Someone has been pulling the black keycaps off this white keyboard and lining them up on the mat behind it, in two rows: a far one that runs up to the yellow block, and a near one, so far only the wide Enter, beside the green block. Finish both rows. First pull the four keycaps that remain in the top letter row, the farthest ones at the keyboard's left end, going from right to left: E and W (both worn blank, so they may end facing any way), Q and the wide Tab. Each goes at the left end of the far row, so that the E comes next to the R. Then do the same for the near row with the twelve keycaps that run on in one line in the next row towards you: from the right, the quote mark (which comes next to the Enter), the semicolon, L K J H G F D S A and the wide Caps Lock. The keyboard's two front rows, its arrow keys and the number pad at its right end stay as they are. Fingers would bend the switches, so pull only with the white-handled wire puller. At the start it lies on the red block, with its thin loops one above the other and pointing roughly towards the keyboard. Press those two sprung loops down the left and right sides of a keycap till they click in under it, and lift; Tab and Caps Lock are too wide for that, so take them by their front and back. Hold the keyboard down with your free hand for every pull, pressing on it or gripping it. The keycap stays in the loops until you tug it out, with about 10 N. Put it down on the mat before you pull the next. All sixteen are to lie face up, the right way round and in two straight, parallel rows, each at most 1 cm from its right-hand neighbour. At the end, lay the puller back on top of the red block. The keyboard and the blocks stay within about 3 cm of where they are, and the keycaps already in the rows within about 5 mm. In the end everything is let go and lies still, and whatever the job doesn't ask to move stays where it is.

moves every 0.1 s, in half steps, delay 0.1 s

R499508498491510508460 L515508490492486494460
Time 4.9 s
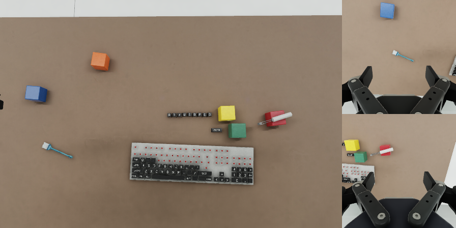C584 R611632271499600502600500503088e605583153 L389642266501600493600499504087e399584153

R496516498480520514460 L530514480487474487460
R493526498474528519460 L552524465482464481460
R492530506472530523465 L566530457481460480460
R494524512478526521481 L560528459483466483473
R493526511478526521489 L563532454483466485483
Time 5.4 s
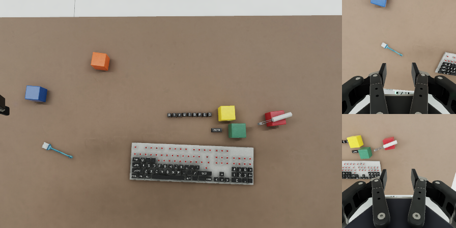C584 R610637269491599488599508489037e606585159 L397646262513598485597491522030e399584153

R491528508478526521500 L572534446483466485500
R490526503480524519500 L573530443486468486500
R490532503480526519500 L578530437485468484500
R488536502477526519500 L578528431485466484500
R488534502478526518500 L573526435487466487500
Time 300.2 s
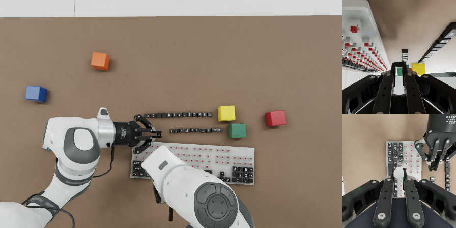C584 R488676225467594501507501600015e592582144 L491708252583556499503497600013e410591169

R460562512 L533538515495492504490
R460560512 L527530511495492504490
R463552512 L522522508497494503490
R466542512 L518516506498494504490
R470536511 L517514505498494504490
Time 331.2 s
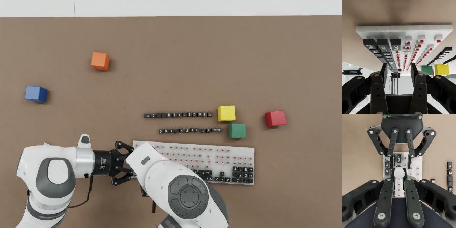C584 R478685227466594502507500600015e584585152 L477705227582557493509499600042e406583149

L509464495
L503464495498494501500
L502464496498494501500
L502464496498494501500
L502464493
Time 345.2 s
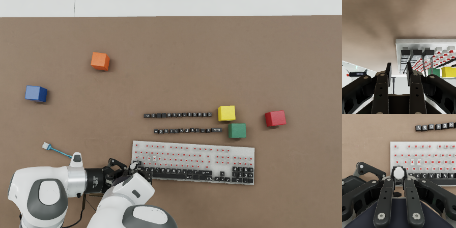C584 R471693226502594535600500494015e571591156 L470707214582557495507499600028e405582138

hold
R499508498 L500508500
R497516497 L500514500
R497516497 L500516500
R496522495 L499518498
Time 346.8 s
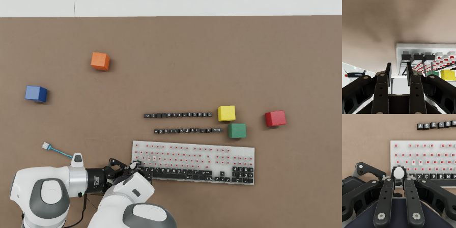C584 R470696226502594535600500494015e570592157 L470710214581558496505500600028e406582139

R499508496 L500514500
R499508496 L497514500
R499508496 L497514500
R499506496 L497514500
R499506496 L497514500
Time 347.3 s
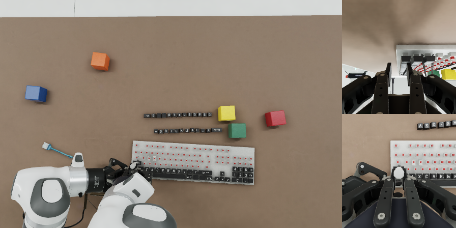C584 R470696226502593535600501493015e570592157 L470710214582557496506499600028e406582140

R499506496 L497514500
R499506496 L497514500
R499506496 L497514500
R499506496 L497514500
R499506496 L497514500
R500502497 L497514500
R503496500 L497514500
R503496500 L497514500
R503496500 L497514500
R503496500 L497514500
R503496500 L497512500
R503496500 L497514500
R503498500 L497514500
R503496500 L497514500
R503498500 L497514500
R503498500 L497514500
R503498500 L497514500
L497514500
L497514500
L497514500
L497514500
L497514500
L497514500
L497514500
L497514500
L497514500
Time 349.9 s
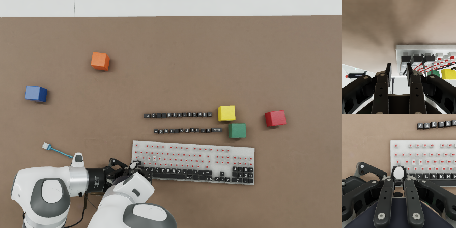C584 R470696226502594535600500494015e570591156 L470710214582557496506499600028e406582140

L497514500
L497514500
L497514500
L497514500
L497514500
L497514500
R503476500 L497514500
R503454500 L497514500
R501440502 L497514500
R498430501 L497514500
R494430502 L497514500
R492434499 L497514500
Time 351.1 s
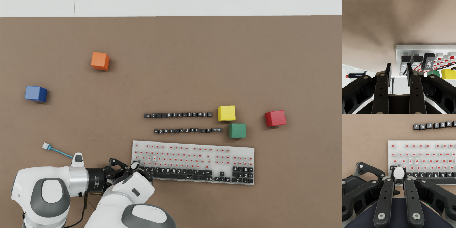C584 R472692226504594533600498493015e571591156 L470710214582557496506499600028e406582140

R492452499 L497492500
R489468499 L497468500
R489478499 L472460507497502487514
R488482502 L447454515494502474514
R488482502 L427450534495502465513
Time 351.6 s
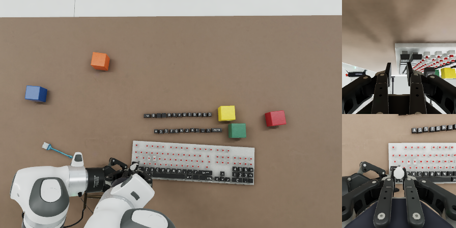C584 R472687226504594534600498493015e572590154 L469707215584553495506500600041e405582142

R488482502 L421458549497502461500
R490484500 L437472546498504468500
R493488501 L479484543497506471500
R498492501 L511490535497508474500
L528488528495510475500
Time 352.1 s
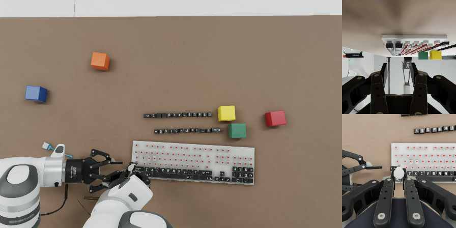C584 R470685226502594535600500494015e572590154 L459702223593537497504499600042e401583150

L530486527497506477500
L522484524499504483500
L521484514499502483500
L521482506499502483500
L523482502499502483500
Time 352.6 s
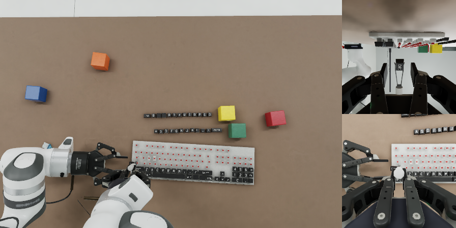C584 R471685226502594535600500493015e573589154 L464702227597525495506500600042e400587162

L523484499499504483500
L526484500500504482500
L524484501500504482500
L518486500499502486500
L511486501500502490500
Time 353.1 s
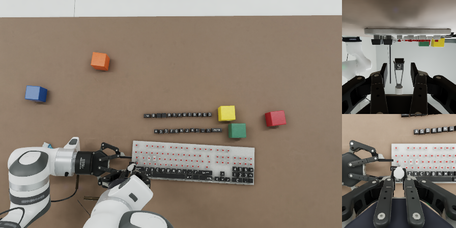C584 R471685226502594535600500493015e573589154 L467702226598517494506500600042e400589166

L507486502501502494500
L506482501
L506480501
L506482501
L503484500
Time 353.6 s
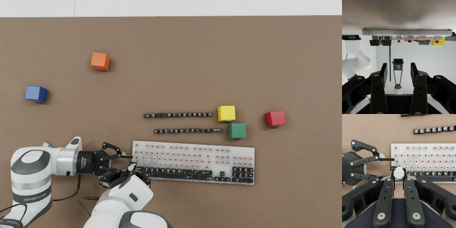C584 R471685226502594535600500493015e573589154 L468702227599515494506500600042e400589167

L502488499
L500492497
L500496497
L500496497
L500496497
L500496497
L500498497
L500498497
L499498498
L500498497
L500498497
L499498496
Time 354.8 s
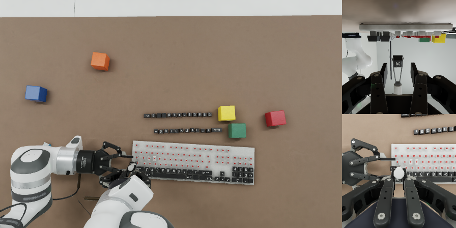C584 R471685226502594535600500494015e573589154 L468700227599514494507499600042e400589167

hold
L497500497
L497502497
L497502497
L497502497
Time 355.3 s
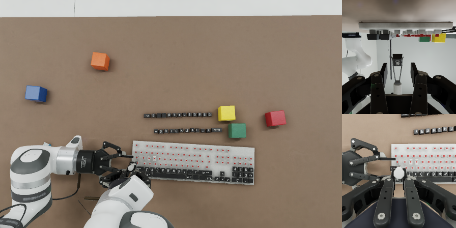C584 R471685226502594535600500493015e573589154 L468700227599514494507499600042e400589167

L497502497498500501460
L497502497498500501460
L497502497500500500460
L497502497500500500475
L499502498500500500487
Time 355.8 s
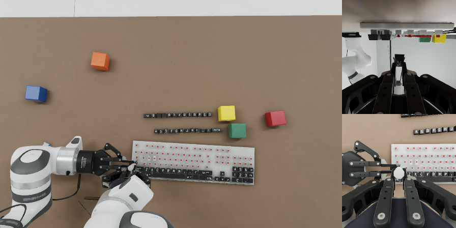C584 R471685226502594535600500494015e573589154 L468700227599514494507500600012e400589167

L497502500500500500488
L497502500500500500488
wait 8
L491500502
L483502501
L471502503
L463502505
L461500506
L467496507
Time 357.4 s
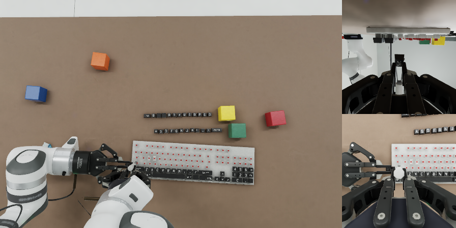C584 R471685226502594535600500494015e573589154 L464701226599516493507501600012e399589167

L469488525503500500490
L470482545501498504490
L488482571502498509490
L508484592500496510490
L521490592500498510490
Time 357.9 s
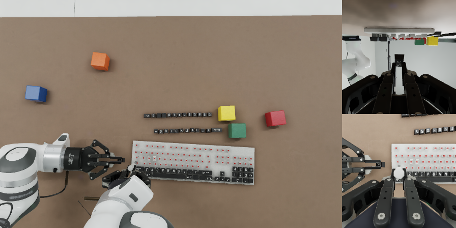C584 R471685226502594535600500494015e573589154 L458700232598519496505500600012e398589167

L545502590500498510490
L564516588500498510490
L571524584499498508490
L575532576498496507490
L570538567497494503490
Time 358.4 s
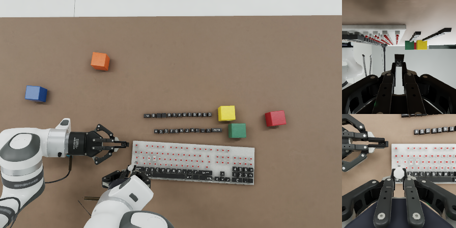C584 R471685226502594535600500494015e573589154 L464700245596528497504499600012e400590168

L564538556497494503490
L556536550497494500490
L549530545
L540522540496496498490
L536522535497496500490
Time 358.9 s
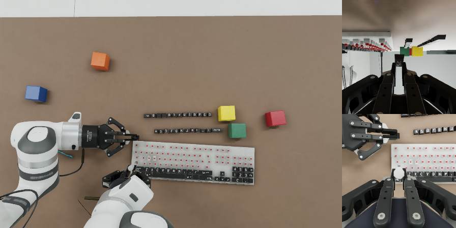C584 R471685226502594535600500493015e573589154 L470704249595532498503499600012e402592172

L534522532497494500490
L535524531498494501490
L537526529498494501490
L538528528497494500490
L536524525497494500490
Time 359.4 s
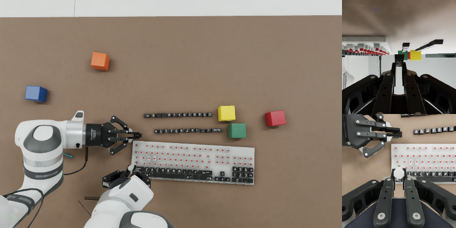C584 R471685226502594535600500493015e573589154 L472706251594535499501498600012e403592173

L531520526496496498490
L529516526497496497490
L526514525496496495490
L526514525496496495490
L525514524496496495490
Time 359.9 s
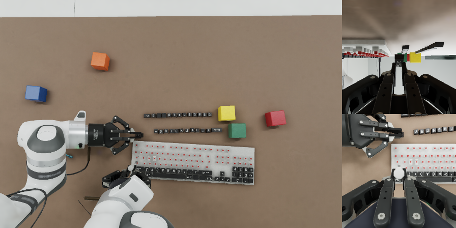C584 R471685226502594535600500493015e573589154 L474707251593536500501499600012e404593174

L522514521
L515510516
L508506509
L501500504
L497496500
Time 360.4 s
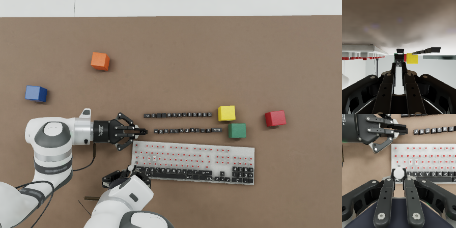C584 R471685226502594535600500493015e573589154 L477709254594534500500500600012e404595177

L497492497
L496492495
L496492495
L496494495
L496494495
L496494495
L496494495
L496494495
L498496494
L498498494
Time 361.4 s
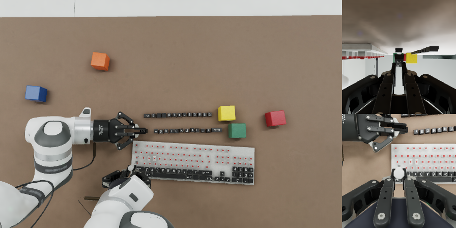C584 R471685226502594535600500493015e573589154 L477709255594534501499500600012e404595177

L496500493
L498502494
L497502497
hold
hold
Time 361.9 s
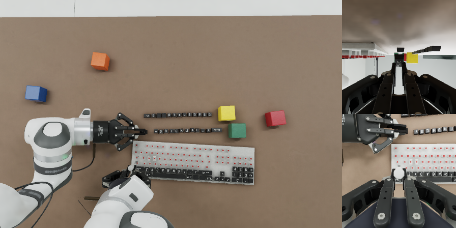C584 R471685226502594535600500493015e573589154 L477709254594534500499500600012e404595176

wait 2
R507484502
R515468506497500500490
R541456513488508502490
R564450518477516503490
R565458517473518504490
R572464519471518506490
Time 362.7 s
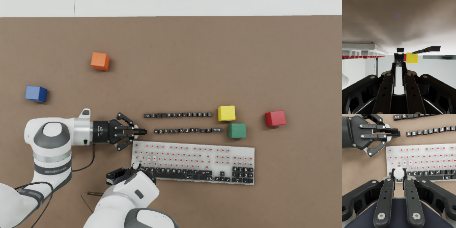C584 R478678229505596529599499486015e576588153 L476709254594534501499500600012e404595176

R574474517468518508490
R570482513469518510490
R575486516469520510490
R578488516469520512490
R575490513470518511490
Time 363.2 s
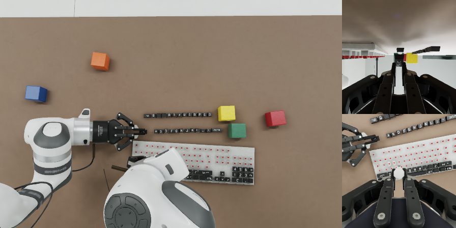C584 R493674234504599511596499472015e582586153 L476709254594534501499500600012e404595176

R577492515470520514490
R580494512470520514490
R576494511471520516490
R577496512473520517490
R580498512471520518490
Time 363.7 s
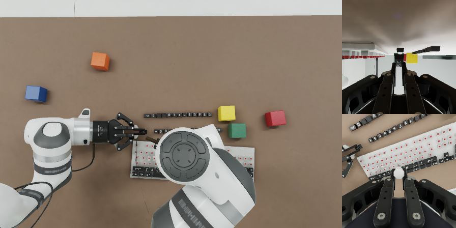C584 R509672239498600493591499459015e587585154 L476709254594534501499500600012e404595176

R576500511474520519490
R577502512474520519490 L503500500500500510490
R577502512474522521490 L506502501501500517490
R573502510475520520490 L509502498501500523490
R575504513475520523490 L514502491498502530490
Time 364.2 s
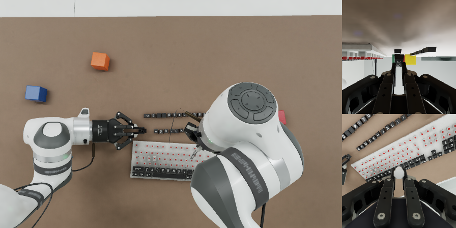C584 R523672243489597479585498447015e591585156 L476709255593538502498499600012e405594175

R575504513475522523490 L516504487497504534490
R568506514478520523490 L514506486495504532490
R569510518478522523490 L514506486497504531490
R569512521477522526490 L514510486497504531490
R565516522477520526490 L513512487497504531490
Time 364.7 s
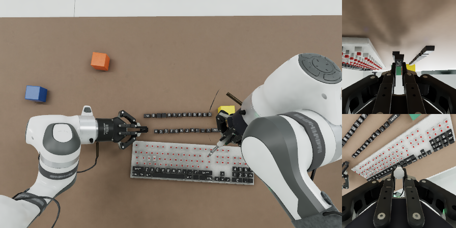C584 R540671247476592468577498436015e595585158 L478709256585553503498498600012e407591170

R567520528479522528490 L516512487497502531490
R568524532479522528490 L517512489495502532490
R561524533480522526490 L516512492497502531490
R563526536482522528490 L518512493497502531490
R564524538480522529490 L517512496498502530490
